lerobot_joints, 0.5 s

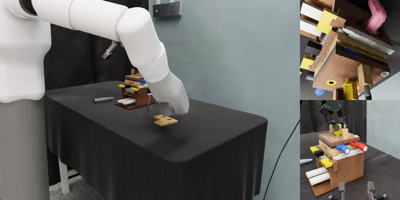R joints 65 55 -116 -74 84 -49 34, 475 -171 128, 50 87 -2, 87 -50 2, 35. L joints -105 23 119 -72 89 -44 16, 557 55 181, 26 -37 -89, 83 56 1, 33. Camera -209 -975 360, 61 75 -26, 77 -63 -1
{"right_j1.pos": 65.3, "right_j2.pos": 55.5, "right_j3.pos": -116.2, "right_j4.pos": -73.9, "right_j5.pos": 83.8, "right_j6.pos": -49.4, "right_j7.pos": 33.6, "right_grip.pos": 50, "left_j1.pos": -105.4, "left_j2.pos": 23.5, "left_j3.pos": 118.8, "left_j4.pos": -72.1, "left_j5.pos": 89.1, "left_j6.pos": -43.6, "left_j7.pos": 16.1, "left_grip.pos": 48}

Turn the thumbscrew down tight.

{"right_j1.pos": 65.3, "right_j2.pos": 55.5, "right_j3.pos": -116.2, "right_j4.pos": -73.9, "right_j5.pos": 83.8, "right_j6.pos": -49.4, "right_j7.pos": 33.6, "right_grip.pos": 50, "left_j1.pos": -101.9, "left_j2.pos": 15.9, "left_j3.pos": 110.5, "left_j4.pos": -71.1, "left_j5.pos": 24.3, "left_j6.pos": -37.8, "left_j7.pos": -56.0, "left_grip.pos": 48}
